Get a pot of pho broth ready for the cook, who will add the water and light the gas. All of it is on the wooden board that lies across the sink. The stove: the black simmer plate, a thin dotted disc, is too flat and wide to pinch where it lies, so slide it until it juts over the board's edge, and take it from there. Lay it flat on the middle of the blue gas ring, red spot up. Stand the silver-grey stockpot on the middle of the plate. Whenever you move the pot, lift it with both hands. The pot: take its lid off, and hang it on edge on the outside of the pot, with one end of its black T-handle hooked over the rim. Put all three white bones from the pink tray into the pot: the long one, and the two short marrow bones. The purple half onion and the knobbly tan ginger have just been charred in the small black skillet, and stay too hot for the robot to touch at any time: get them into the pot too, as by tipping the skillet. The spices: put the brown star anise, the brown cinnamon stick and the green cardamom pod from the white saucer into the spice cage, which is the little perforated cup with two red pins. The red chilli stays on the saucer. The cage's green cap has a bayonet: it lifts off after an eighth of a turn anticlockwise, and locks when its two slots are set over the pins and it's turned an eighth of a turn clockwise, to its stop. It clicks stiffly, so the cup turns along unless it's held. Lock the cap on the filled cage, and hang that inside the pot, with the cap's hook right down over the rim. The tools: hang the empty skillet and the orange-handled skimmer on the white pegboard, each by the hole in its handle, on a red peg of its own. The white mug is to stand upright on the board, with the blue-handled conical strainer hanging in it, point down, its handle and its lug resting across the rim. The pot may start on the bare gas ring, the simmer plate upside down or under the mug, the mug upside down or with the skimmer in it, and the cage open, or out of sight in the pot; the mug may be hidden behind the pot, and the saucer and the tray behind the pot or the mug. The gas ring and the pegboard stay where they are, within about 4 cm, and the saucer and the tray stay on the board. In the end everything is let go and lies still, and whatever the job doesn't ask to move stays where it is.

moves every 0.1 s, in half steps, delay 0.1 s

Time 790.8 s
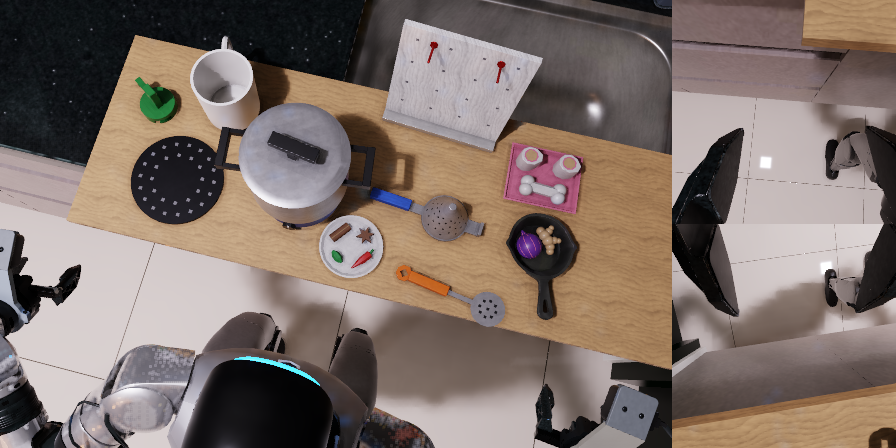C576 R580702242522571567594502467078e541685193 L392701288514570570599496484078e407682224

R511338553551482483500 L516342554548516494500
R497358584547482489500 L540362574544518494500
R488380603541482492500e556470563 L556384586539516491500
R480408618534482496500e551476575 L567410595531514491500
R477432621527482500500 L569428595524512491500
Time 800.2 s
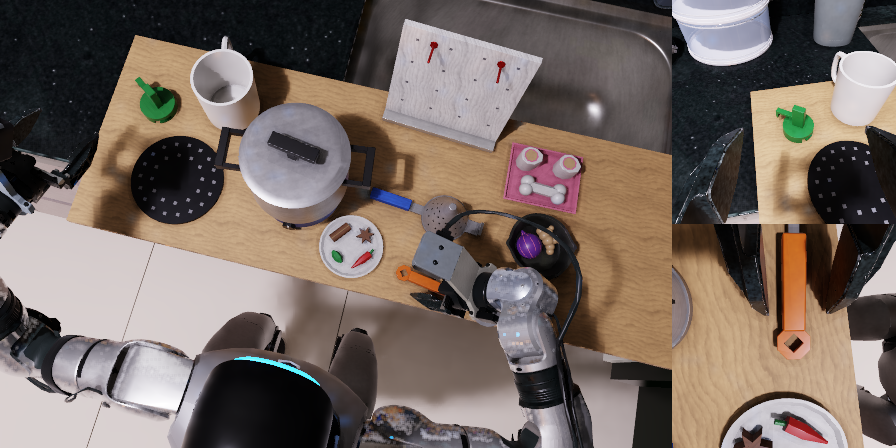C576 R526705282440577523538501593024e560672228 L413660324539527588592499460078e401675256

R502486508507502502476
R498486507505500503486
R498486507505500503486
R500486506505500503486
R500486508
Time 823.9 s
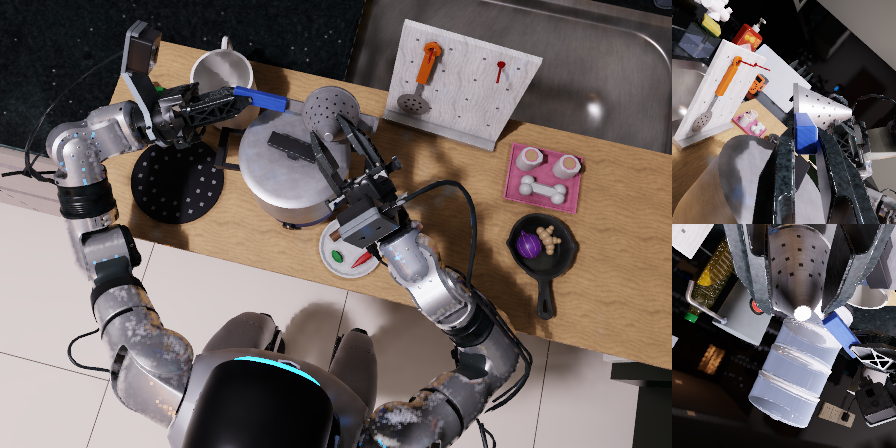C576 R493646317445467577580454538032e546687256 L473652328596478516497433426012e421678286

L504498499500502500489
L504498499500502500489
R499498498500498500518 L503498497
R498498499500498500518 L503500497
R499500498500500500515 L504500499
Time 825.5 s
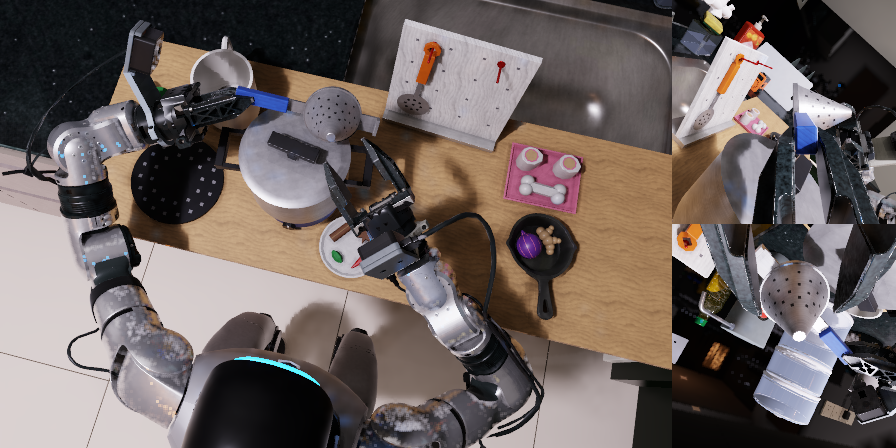C576 R499648310445465576580453536048e551690247 L473653328596479516498432426012e421678286

R501510502 L501494498
R501510502 L501494498
R501510502494500500500 L499494498
R502510501494500500500 L499494498
R501510504494500500500 L499494498
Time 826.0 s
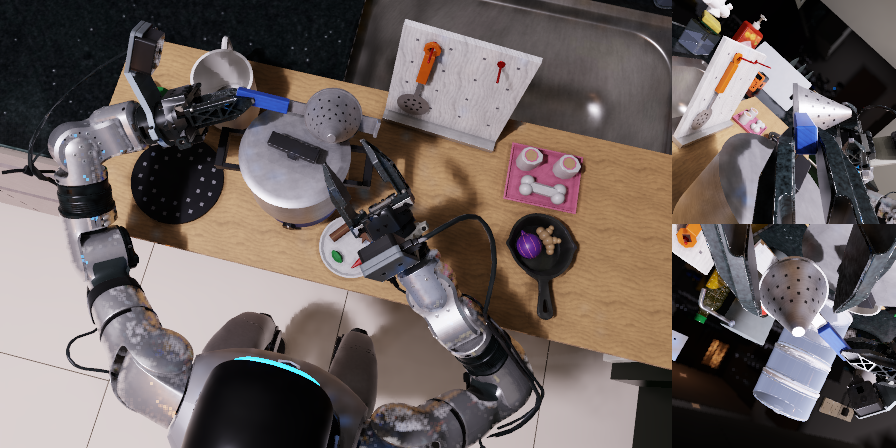C576 R498648309445464575580453536048e551690247 L473653328596479516497432426012e420678285

R503510503 L499494498
R501512504 L499494498
R501512504 L499494498
R501512504 L499494498
R501512504 L499494498
R501512504 L499494498
R501512504 L499494498
R501512504 L499494498
R501510504 L500496500
R501510504
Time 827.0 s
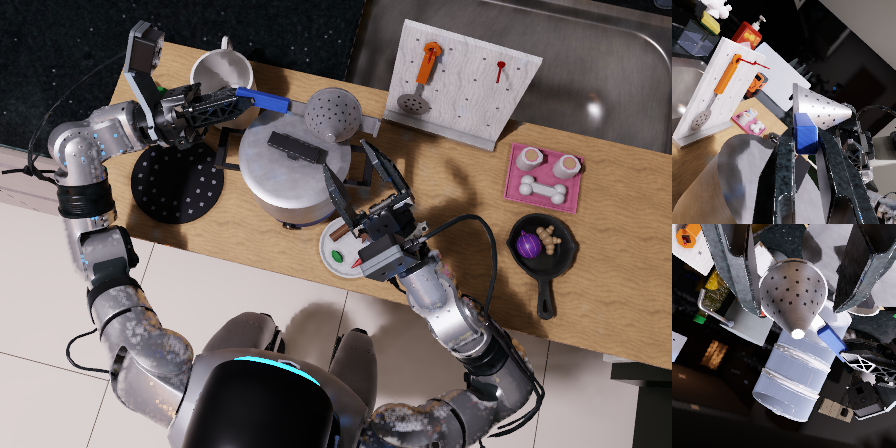C576 R498648309445465576580453537048e551689247 L473652328596478515496433426012e420678285

R501510504
R501510504
R503510503
R501508502
R501506502
R501504502
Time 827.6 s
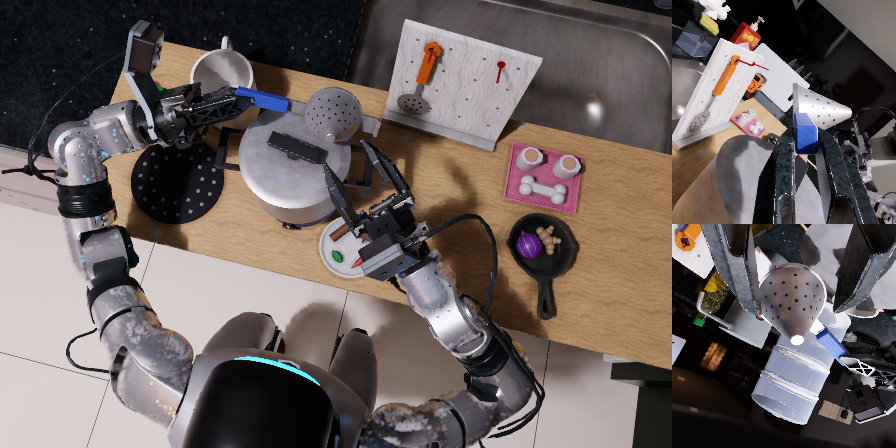C576 R499649309445466576580454537048e551689246 L473652328596478515496433426012e420678285

hold
hold
R516514491500500485500 L492494502523486506490
R530524483500500473500 L485490506545472510490
R557536475506502455500 L480482510565462517490
R573540471511500445500 L481472512574460518490
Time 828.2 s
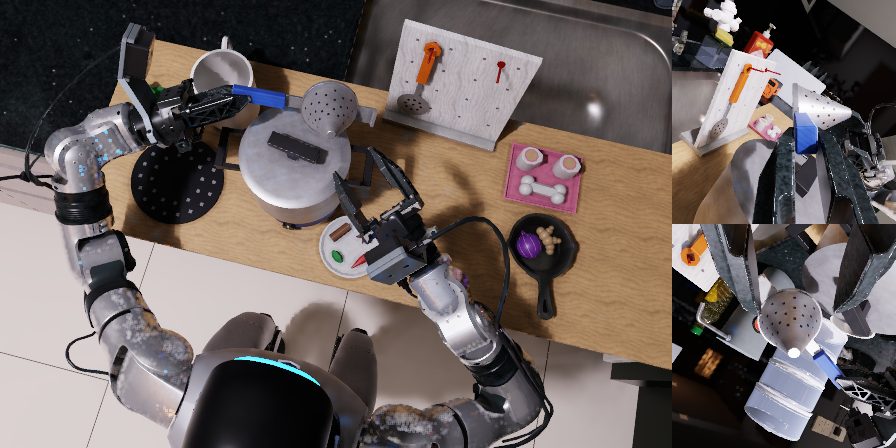C576 R502653308441474577575446539048e553688241 L472652329596479521506445417012e419679284

R580554481518508432500 L479474512578462523490
R574556491527514428500 L476478511579464527490
R549554503530524425500 L474488510578468532490
R529550508530534423500 L473494508576470534490
R505534503526536424500 L471500506576472538490
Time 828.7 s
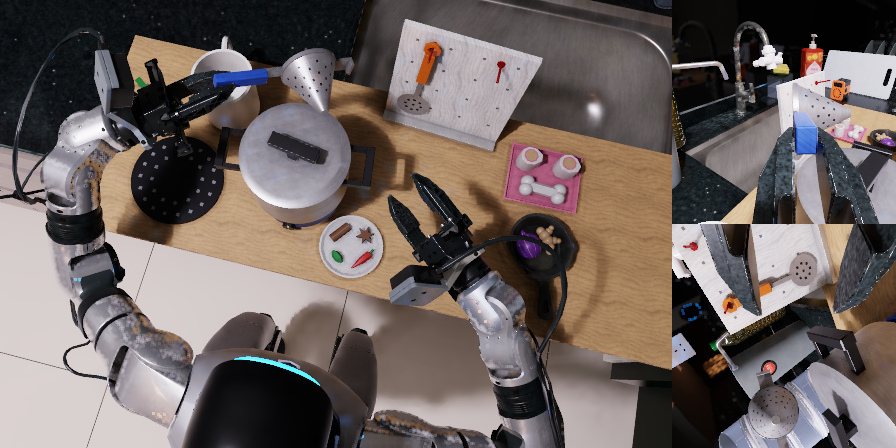C576 R517667306442494581543413524048e557685226 L466646332592481533534501406012e415680280

R491528496520534425500 L470506504574472541490
R491518490511528438500 L467510501575474543490
R496514487506522448500 L465514500575476543490
R500510492502512470500 L462518498575476545490
R501506496502506485500 L460520497573476545490
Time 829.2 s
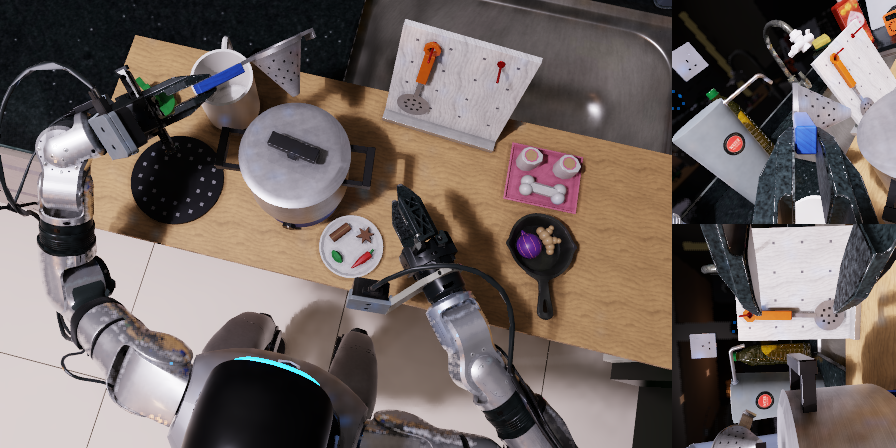C576 R515671304460509591500400510048e559678225 L460648331591490540538560430012e412681275

R504504501 L458530498570476548490
R504502501 L457534496570476548490
R504504501 L455542494566474550490
R504504501 L456548492564474550490
R504502501 L464550492552478541490
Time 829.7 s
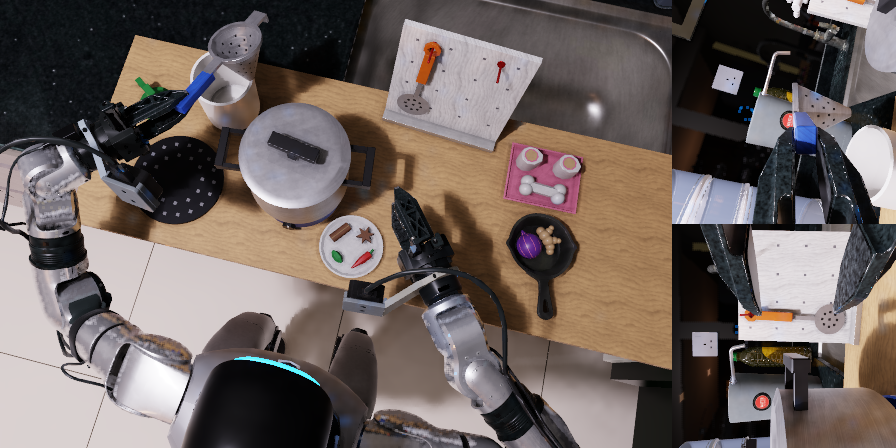C576 R515672304461510592497400509048e559677225 L452654329586499552515596476012e410685270

R504502501 L473552493540484532490
R504502501 L482552497524490518490
R504502501 L490552501510494507490
R504502501 L494552502
R504502501 L496552501
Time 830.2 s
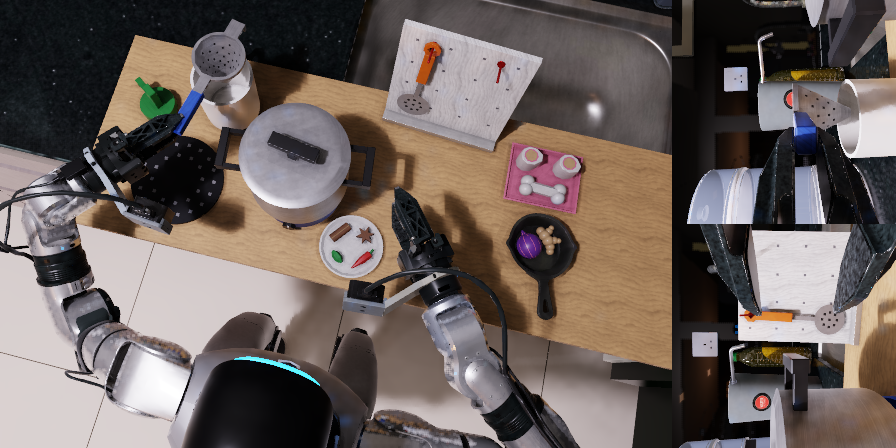C576 R515672304461510592497400509048e559677225 L448665327581503558497600500012e412691266

R504502501 L494552500
R504502501 L494552500
L496536499
L496520499
R504502501 L496506499
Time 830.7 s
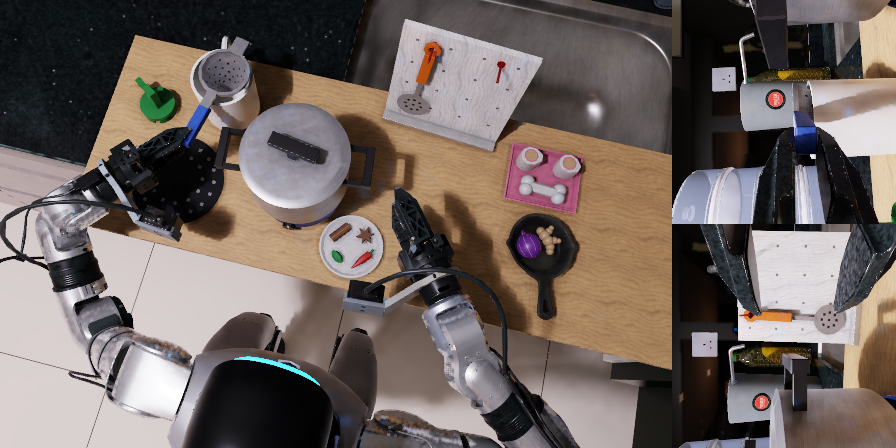C576 R515672304461510592497400509048e559677225 L448675327581503558496600500012e415695264

R504502501 L496504499
L496502499
hold
hold
hold
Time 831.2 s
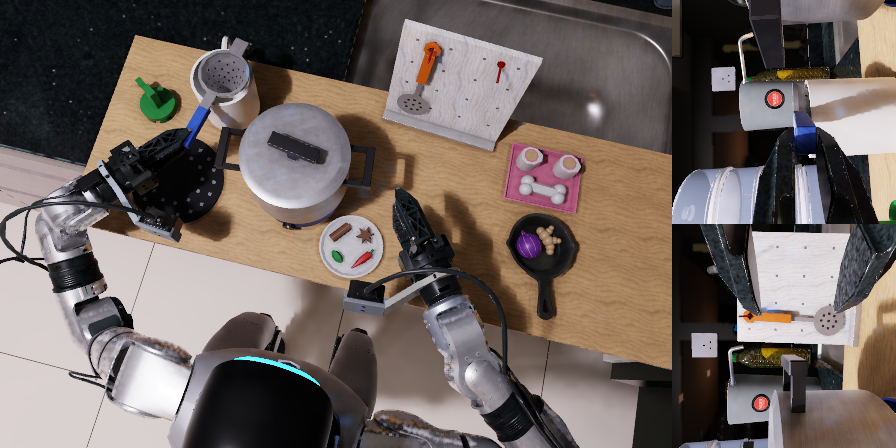C576 R515672304462510592496400509048e559677224 L448675327581503559497600500012e415695264

L494506502501498498490
L490510503
L492520502
L496524501
L500516500
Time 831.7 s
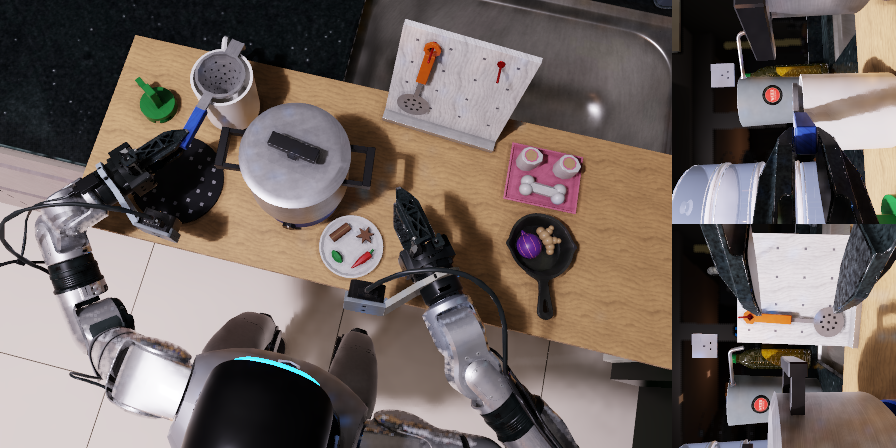C576 R516672304462510592496401509048e559677224 L447678328580502559498600500012e415696264

L502506499
hold
hold
L500502500500498500516
L502502499500498500516
L502502499501498502513
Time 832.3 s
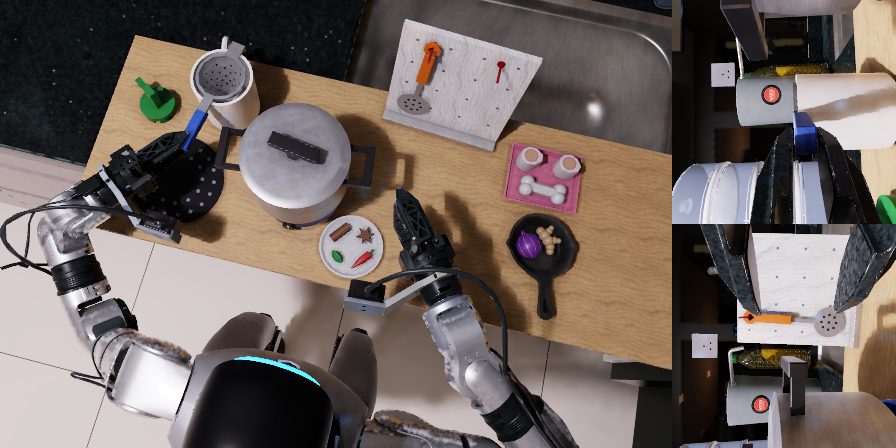C576 R516672304462510592496401509048e559677224 L447679328580501560499600501019e416697263

hold
L500504500
L500504500
L500504500
R497498526501498502490 L481504485
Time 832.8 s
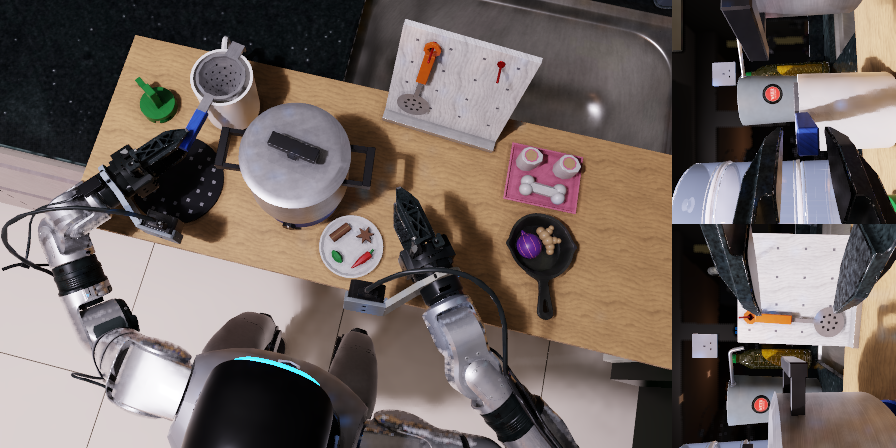C576 R516672304462510592496400509048e559677225 L447678328580501560498600501027e416697263

R495498549501496502490 L461504472
R478510548496500501492 L448498459
R463526531491504498500 L446494457501504498500
R468520513494504500500 L483474457503516503505
R487516504494502500500 L519456459503528510505
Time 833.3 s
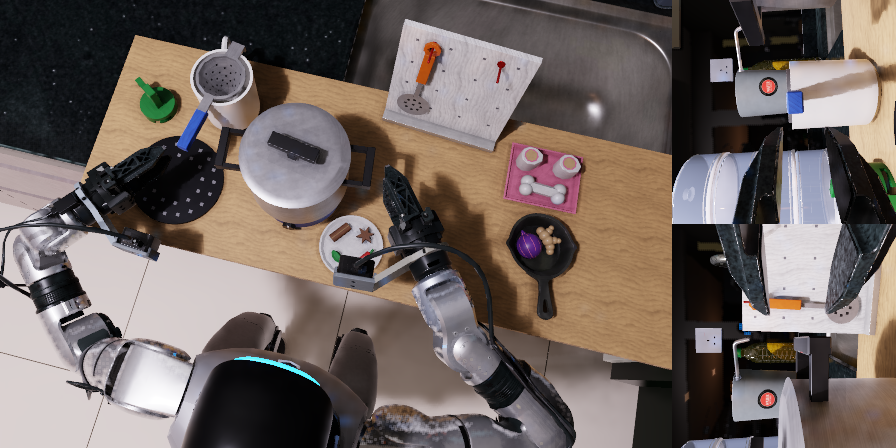C576 R511671311461508592497400507037e558680235 L438679321580503560497600500028e411694258

R498510499 L557454473501536504508
R495502497 L569464488498540494506
R495502497 L564484506492528488500
R495502497 L551498517491516490500
R495500497 L527506513490506495500
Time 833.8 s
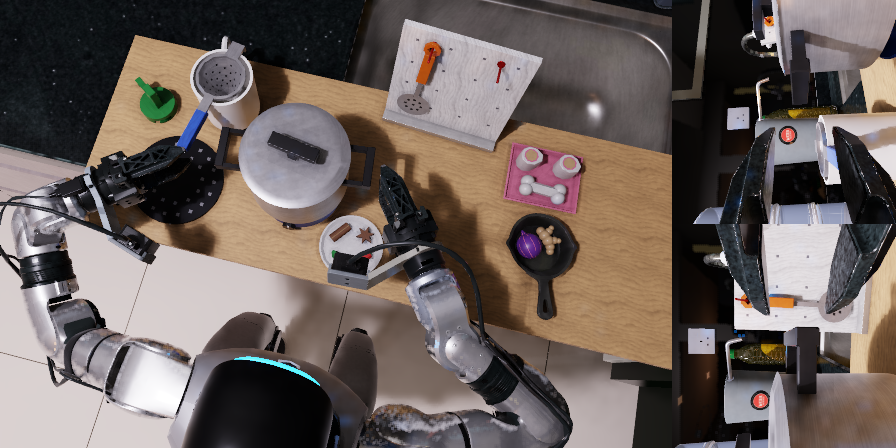C576 R511672312463510592497401509037e557681237 L450671318592501539498600502036e408687263

R496500499e495510506 L512506507
R496500499e495510506 L501504502
R496496499
R496494499
R496496499
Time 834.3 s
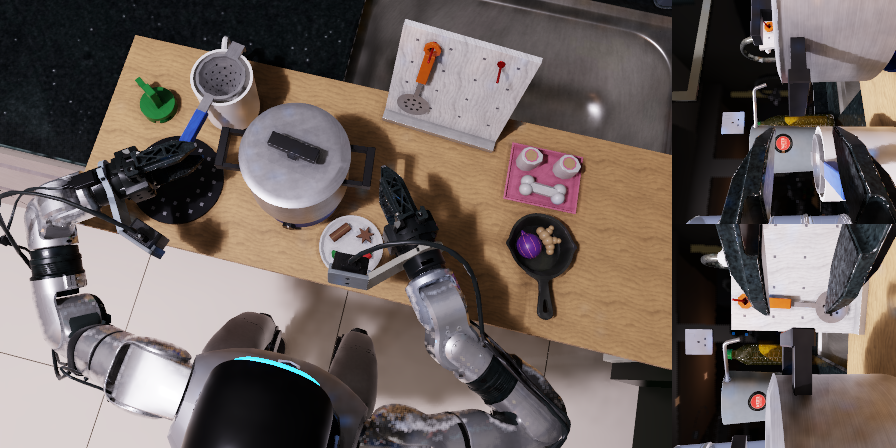C576 R511673312463511592497401510037e557682237 L452672319593501537499600499036e409688265

R493496498
R493494498
R496494499
R493496498
R493496498
R496496499
R494496500
R494496500
R496496499
R496496499
R496496499
R496496499
R496496499
R496496499
R496496499
R496496499
R496496499
R496496499
R496496499
R498496499
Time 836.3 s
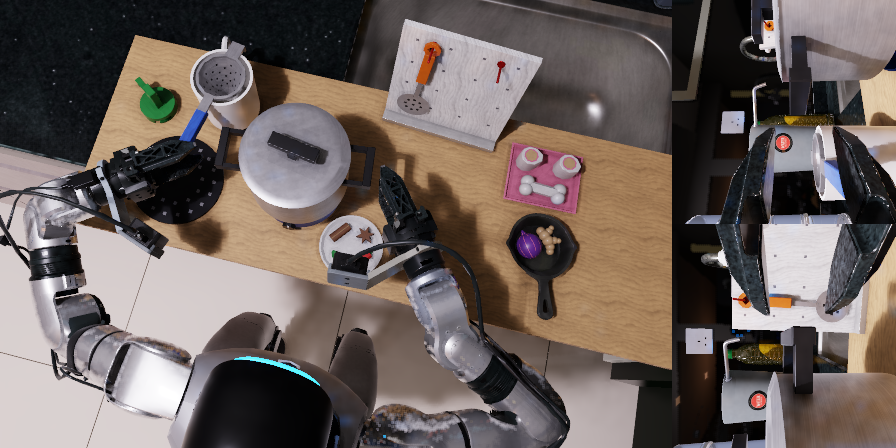C576 R511673312463511592497401510037e556683239 L452672319593501537499600499036e409688265

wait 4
R491498513500502500500 L510498507
R484496525502504499500 L520496513501502498500
R483502536502506499500 L532496516
R491514540498506499500 L536498517502504499500
R490514538 L535500515
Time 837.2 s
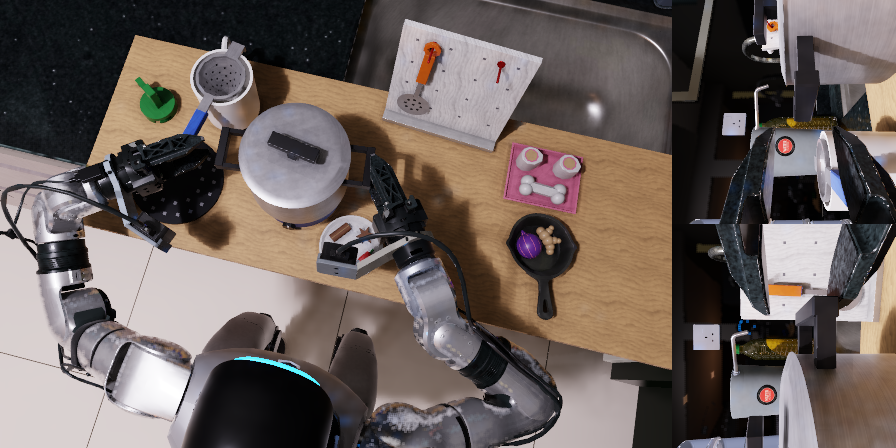C576 R507671317463508593497400508037e555683244 L456671322593500537500600499036e411689268

R490512536 L535500513
R494508523 L532502511
R499506513 L532500511
R501504504499502498463 L523500508
R501500502502502499463 L513500502
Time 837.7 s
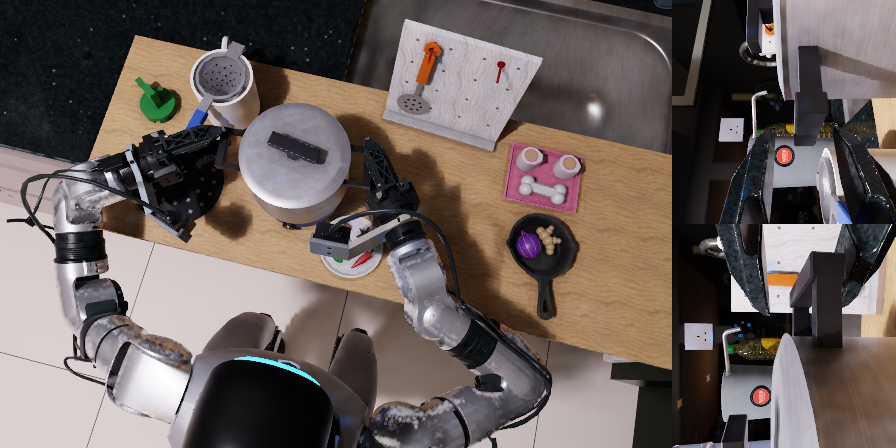C576 R506673321464510593497400509029e552684249 L462671324593500536500600499036e414690270

R498498501502500499478 L508498500
R498500501500500500486 L506496498
R498500501500500500486 L506496498
R498500501500500500486 L506496498
L506496498502502499463
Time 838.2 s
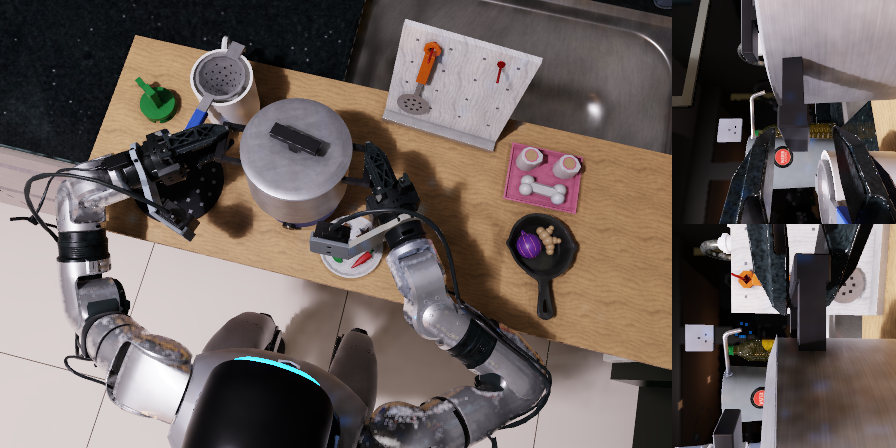C576 R506672321465509593497400509014e552684249 L462671325593501536500600499036e414690271

L506496498502502499463
L506498498502502499478
L506504498501502502485
L506504498501502502485
L506504498501502502485
L506504498
L506504498
L506504498
L506504498
L506504498
L504504499
L504502499
L504502499
R502468499506500500490 L507472496503502497490
R506434498513500501490 L508440493506502492490
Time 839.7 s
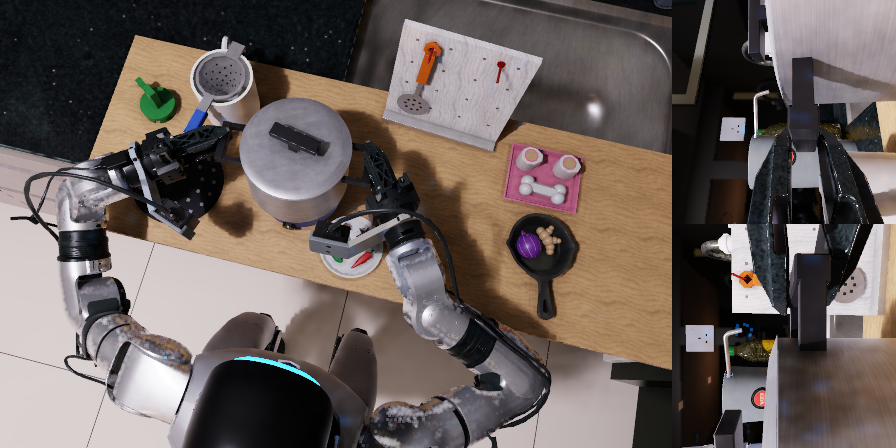C576 R506672321465510593497400509014e553683248 L462670325593500536501600498015e415691271

R533438491513498501490 L538440481506502492490
R561448480513496501490 L564444469509500489490
R580470475507496502490 L583464462508498491490
R580478475505494503490 L584472461508498493490
R578476473506492505490 L585472463510496493490
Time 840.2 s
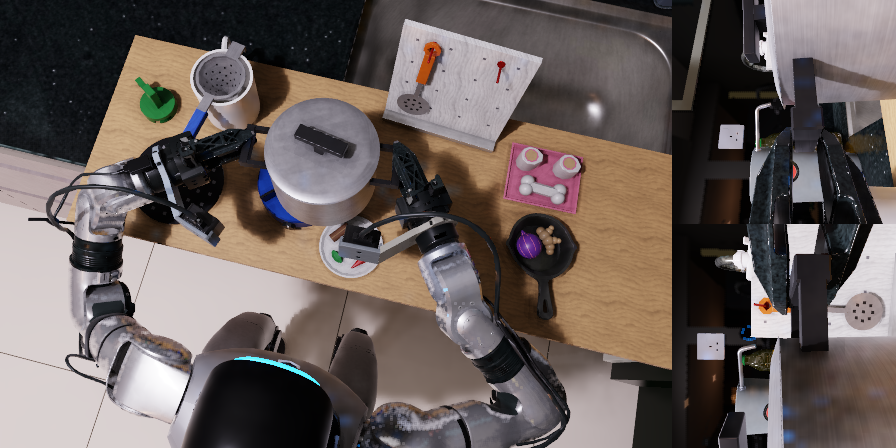C576 R517667318464508593496400507014e557680240 L473666321593501538500600496014e416693271

R580476473507492502490 L587474462510496493490
R582476472507492504490 L587472462511496495490
R582472472507492504490 L587474462511496495490
R582472472507492504490 L587474462511496495490
R581470470507492504490e499496484 L586476460510496493490
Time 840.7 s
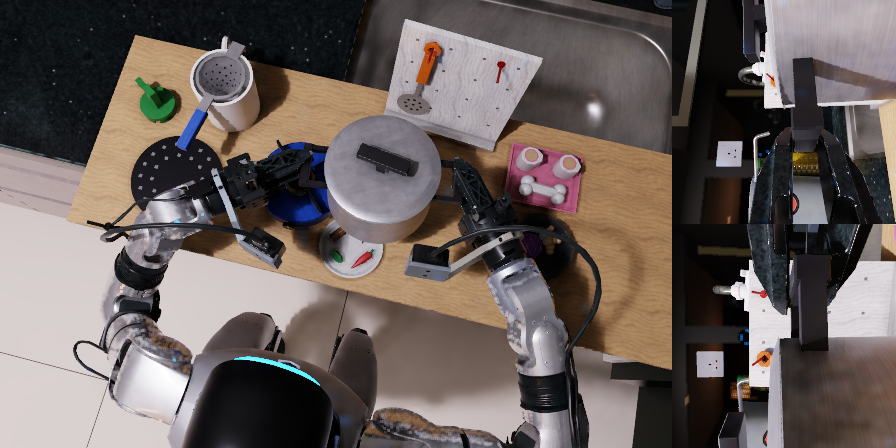C576 R535667313461508592496400507014e559676227 L491666315591502541500600496014e425698272

R581470470507492504490e500500494 L586476460512496492490
R580472468507492504490 L586476459512496492490
R575482470509494504490 L580484460513496494490
R566492470509494504490 L570494463511496495490
R546504478507496504490 L550506473511498495490
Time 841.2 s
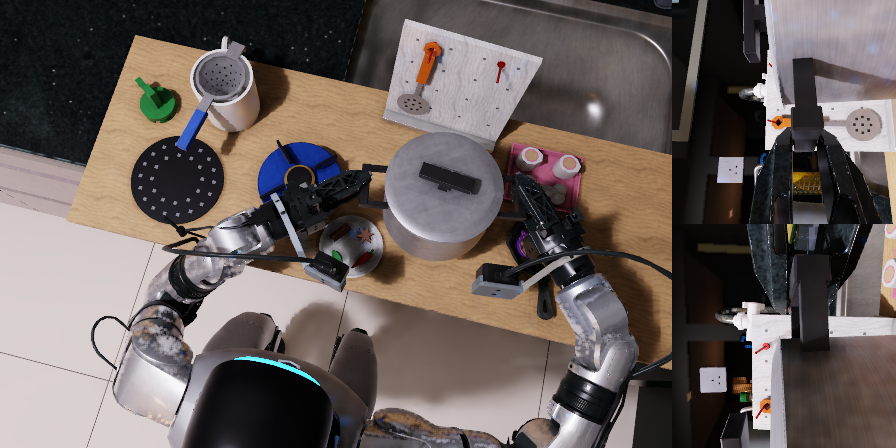C576 R553667308457507590497400506014e559676226 L509666308590501545501600497014e438701275

R531510485507496504490 L536514479511500495490
R514518492509498502490 L521520486511502495490e506518471
R508520493509498502490 L514522490511502495490e499518469
R503520495508498500490 L508520491511502495490
R501516496511498501490 L506518492513502494490
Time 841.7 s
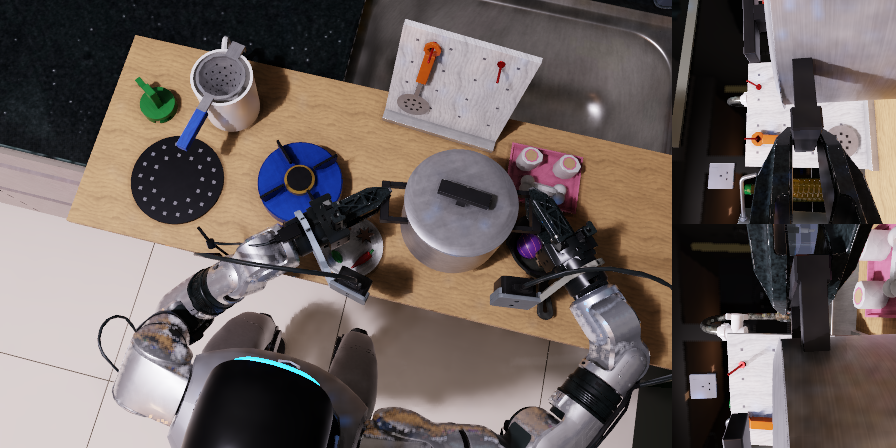C576 R559676307456507589498400507014e558680229 L514676306589501546500600497014e441705269

R500514494510500499490 L505518490510502493490
R500514494508500500490 L505518490510502493490
R501498496508500500490 L506500492510502493490
R501484496511498501490 L506486492511502495490
R501476496511498501490 L505478490510504493490
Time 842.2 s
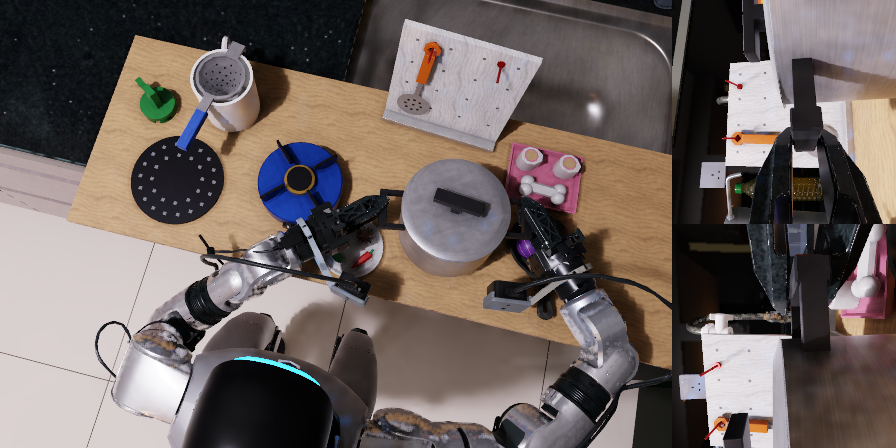C576 R558683306456507590498400507014e557684230 L514683306589501546500600497014e438707265

R501476496509498502490 L505476490508504493490
R501472496508498500490 L505476490508504493490
R499474496508500500490 L506476492508502493490
R499474496509500502490 L504476493508502493490
R499472496509500502490 L504474493508502491490
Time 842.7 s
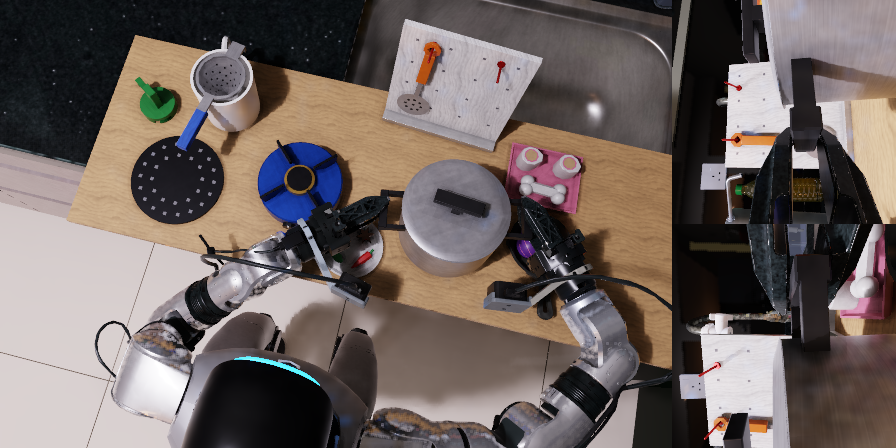C576 R559683306456507590498400507014e557684230 L514683306589502546499600498014e438707265

R499470496511498501490 L505472490510504491490
R501470496511498501490 L505474490510504491490
R498476494511498501490 L504480491508504491490
R496486493509498502490 L503486489508504491490
R498490494509498502490 L503492489508502491490
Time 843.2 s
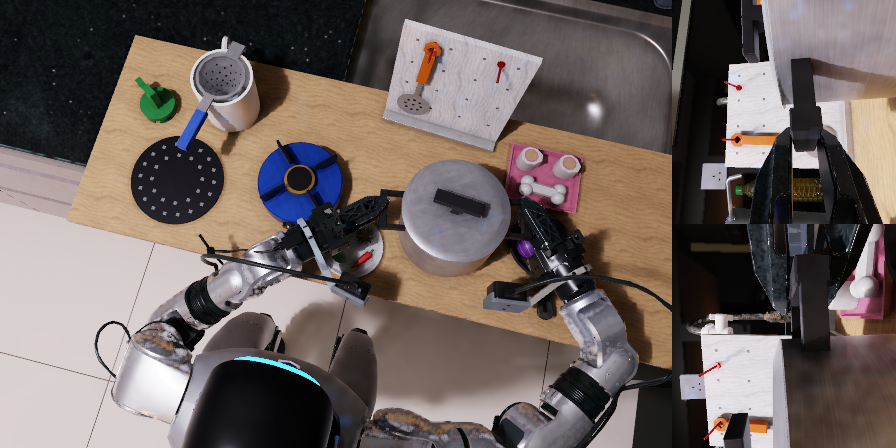C576 R558684306456507590498400507014e557685230 L514684306589502546499600498014e438707265

R498492494508498500490 L504492491508502491490
R499486496511498501490 L505486490508502493490
R499478496511500501490 L505480490510504493490
R499478496509500502490 L504478491508502491490
R499476496508498500490 L504478491506502492490
